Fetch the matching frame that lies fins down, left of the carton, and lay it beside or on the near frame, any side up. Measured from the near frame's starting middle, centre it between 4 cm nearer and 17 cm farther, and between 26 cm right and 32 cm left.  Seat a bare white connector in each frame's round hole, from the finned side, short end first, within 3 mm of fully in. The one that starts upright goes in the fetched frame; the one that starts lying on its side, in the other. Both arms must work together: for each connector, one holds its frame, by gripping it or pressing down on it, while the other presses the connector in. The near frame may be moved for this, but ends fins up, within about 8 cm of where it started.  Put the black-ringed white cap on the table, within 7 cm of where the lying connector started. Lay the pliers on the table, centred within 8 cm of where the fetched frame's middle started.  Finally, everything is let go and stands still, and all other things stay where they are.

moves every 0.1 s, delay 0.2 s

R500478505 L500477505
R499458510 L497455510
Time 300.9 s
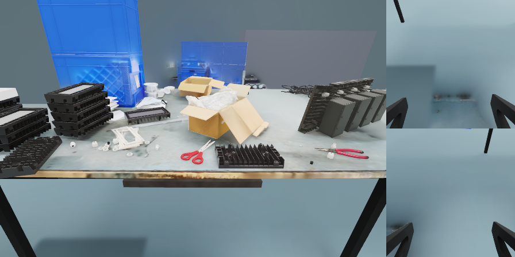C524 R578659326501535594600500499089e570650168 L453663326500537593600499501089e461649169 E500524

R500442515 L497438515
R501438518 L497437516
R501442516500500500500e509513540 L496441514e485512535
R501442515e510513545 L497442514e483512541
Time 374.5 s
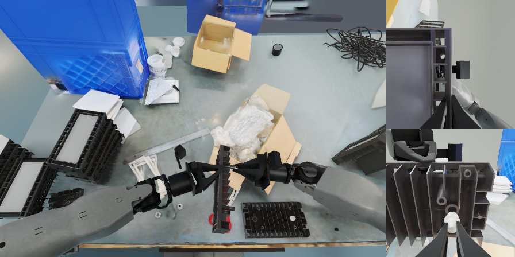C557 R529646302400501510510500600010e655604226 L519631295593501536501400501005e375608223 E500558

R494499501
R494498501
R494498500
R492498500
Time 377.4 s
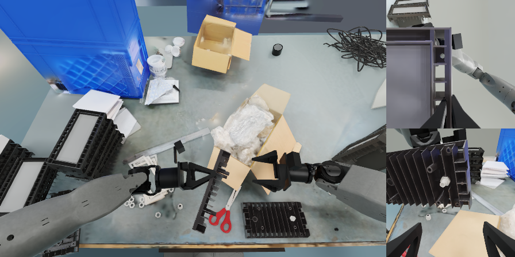C557 R547648300401513508509500600069e663591222 L512633291600492503493402482005e376608225 E500558

R531510496498501493500 L486512497507512502496
R532512493497500493500 L484512497508511503496
R531510494498500493500 L484510498508511503496
R532510496499500494500 L482510498508512503496
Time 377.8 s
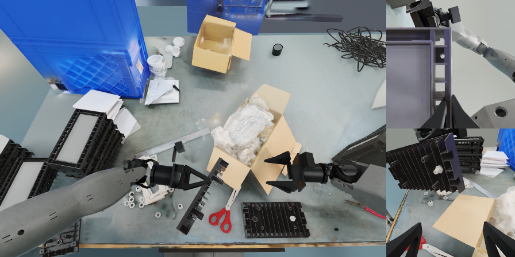C557 R558651300403521508509501600069e666585219 L508638287598494482489404473005e377608229 E500558

R531510495498500494500 L482511498508512503496
R531511495498500494500 L482511499508511503496
R530511495498500494500 L482510498508511503496e496487516
R530512495498500494500 L482511498509511504496e496486517
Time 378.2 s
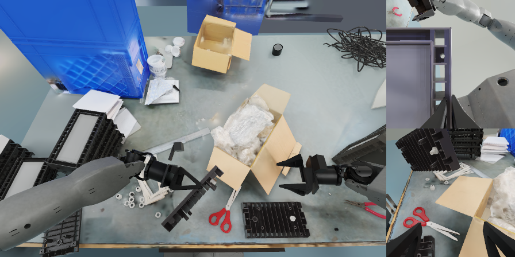C557 R569654299405529508509502600069e669579217 L502640284593499463485408465005e377606234 E500558

R530511494499500494500 L480510499510511504496
R530511494499500494500 L480509501510510504496
R531511495498500494500 L480509501510510504496
R531511495498500494500 L481511498510510504496
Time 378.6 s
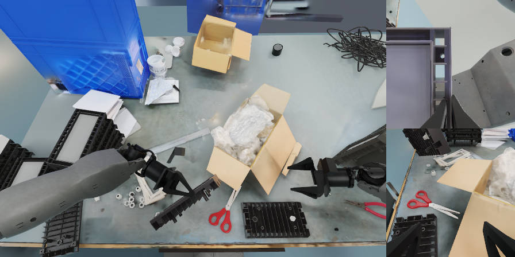C557 R580659297407537508509503600069e670575215 L496644280584506447480411458005e376603239 E500558

R530510495499501495500 L482511498510510504496
R530510494499501495500 L483511498510510504496
R530511493498500494500 L483511500510510504496
R530510493498500494500 L485511501511510504496
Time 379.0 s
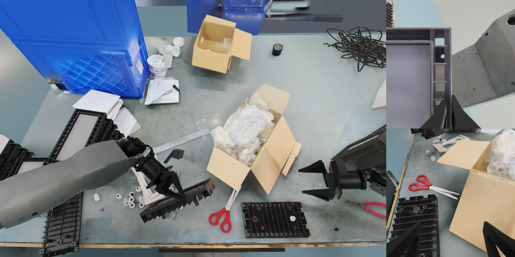C557 R591663296410543508511504599069e671571214 L490648276573518434476416451005e376600243 E500558

R530509495499501495500 L486512501511510504496
R530510494499500495500 L487511501511510504496e499488512
R531510493498500495500 L488511501511510503496e499487512
R530509494498501495500 L490510504512510503496
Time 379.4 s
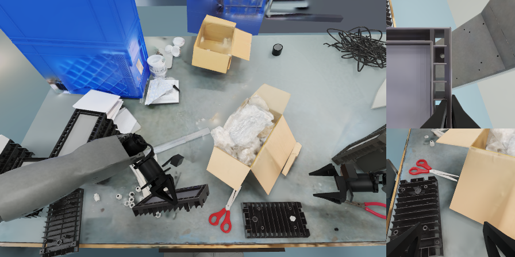C557 R602668295414550508511505599069e672568212 L484653275561531427472422444005e376598246 E500558

R530509494499501495500 L492511504512509503496
R531509494499500495500 L494512505513509502496
R530509493499500495500 L496512505513509502496
R530508494499501495500 L497513506513509502496
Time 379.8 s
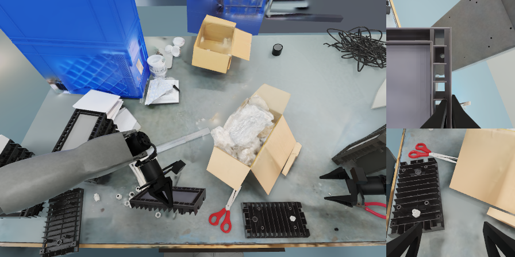C557 R613672293417556507513505599069e672566212 L481658274547545424466430437005e377595251 E500558

R530508493499501495500 L499513506513509502496
R531508493499501495500 L501514507513509501496e505493514
R531507493498501495500 L503514509513509501496e505493515
R530507493498501495500 L505513514514508500496
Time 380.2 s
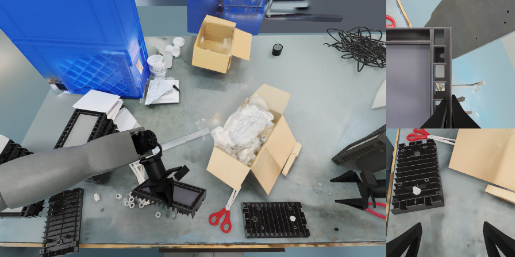C557 R624675292421561508514505599069e673565211 L480663274535559427458440432005e379595255 E500558

R530507494499500495500 L507513517515508499496
R531507493499500496500 L509515514514508498496
R531507493499501496500 L509516513513508498496
R530507493499502495500 L511517513513508497496
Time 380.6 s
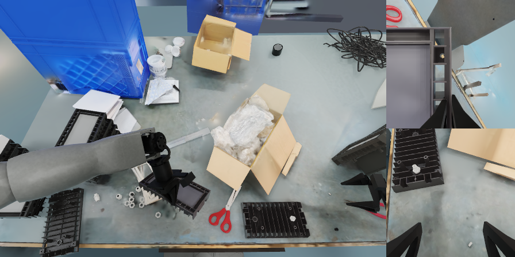C557 R636678290425566508515506599069e673564211 L483668279525572435448453428005e382595259 E500558

R530506493499501495500 L512517514513509497496
R531505493500501495500 L513516515513508496496
R531505494500501494500 L513516516513508495496
R530506493499501494500 L512516517513508495496
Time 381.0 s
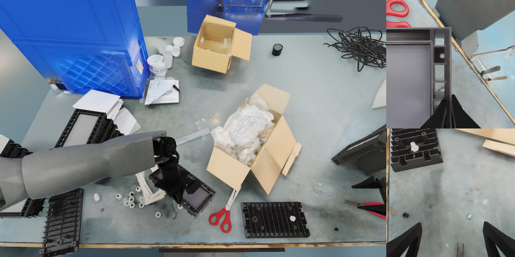C557 R647681288430570509518505598069e673563210 L487676281519580444437466430005e386597263 E500558

R531505494499502495500 L511517515512508494496e508510500
R531505494500502495500 L511517514512508493496e506511496
R530506493500501494500 L510517510511508492496
R529507492499501493500 L506517506509509492496
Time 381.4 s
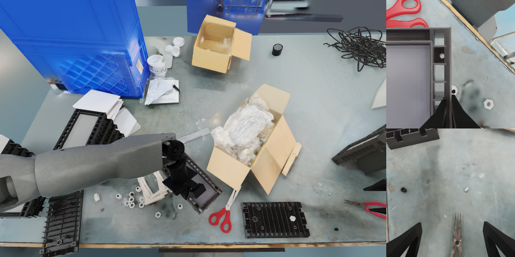C557 R659684287435576510520504598069e673563210 L493680287520588456426484435005e389599265 E500558

R529506494500502493500 L504516507509509492496
R519503496500502496500 L501511505506504495496
R517504495500502495500 L500512505503500497496e501508492
R517506495500502493500 L499515504e502510492
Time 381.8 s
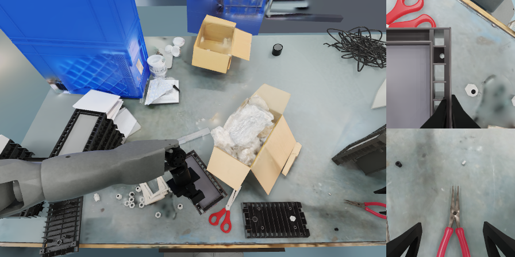C557 R669687285442581512522502597069e673563210 L494687287522590463418497444005e390602263 E500558

R518507494500502493500 L499517502
R511503495500501496500 L499512501
R506504497 L499509503
R504506498500501498500 L500509504
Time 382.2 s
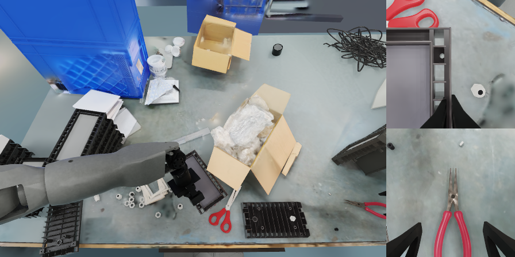C557 R674689284448585513524500597069e673563209 L494691287523590463418497443005e391605262 E500558

R504508498 L501509505
R502509497499501498500 L500510504
R499507497 L499508504
R498507498 L499507503
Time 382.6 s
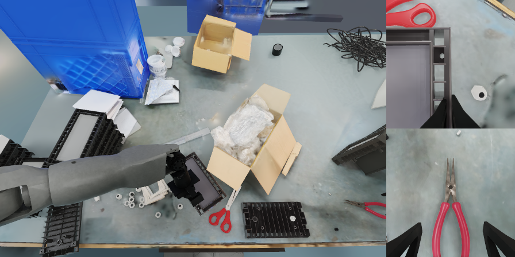C557 R676691284451586514526499597069e673563209 L494694288523590463418498443005e392606261 E500558

R500507499 L499508503
R500507499 L499508504e502505495
R499504499 L499505504e501505496
R499501498e499504496 L500503503
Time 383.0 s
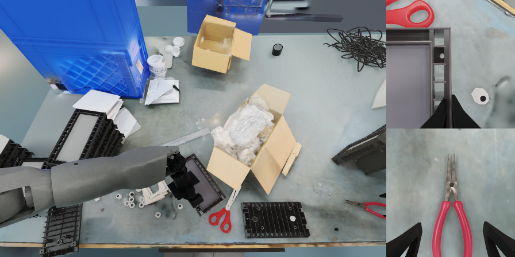C557 R676694284452587514526499597069e673565210 L494696288523590463418498443005e392607261 E500558

L499503502
R500501495 L499502502
R499503493 L499502503
R500498502 L499501502
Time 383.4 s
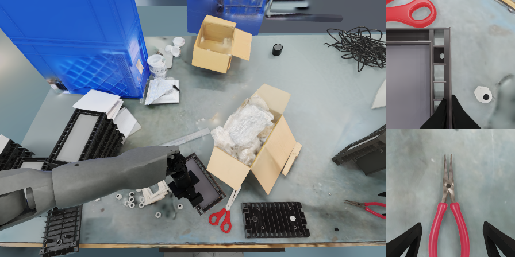C557 R676695283452587514526499597069e672566210 L495696288524590464418498443005e392608260 E500558

R500497503 L498501501
R500498502
hold
hold
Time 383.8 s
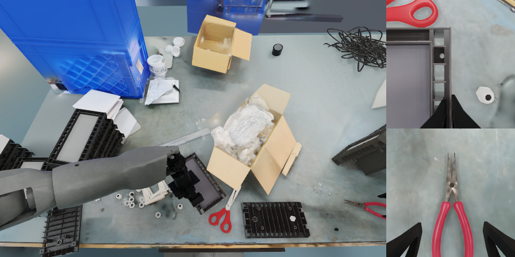C557 R676694284452586514526499597069e672566210 L495696289524590464418499443005e392608260 E500558

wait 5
R500502500
R500505500
R500508501500499500500
R499509501
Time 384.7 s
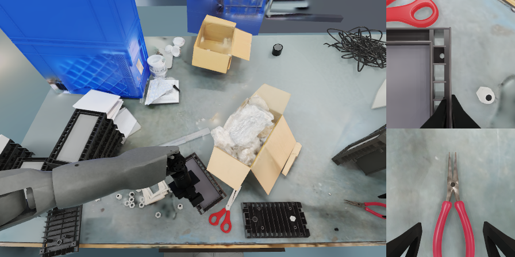C557 R676695283452587514526499596069e672567210 L495697289525590464418500443005e392608260 E500558

R499508502
R499507502
R500506502
R500506503501499501500
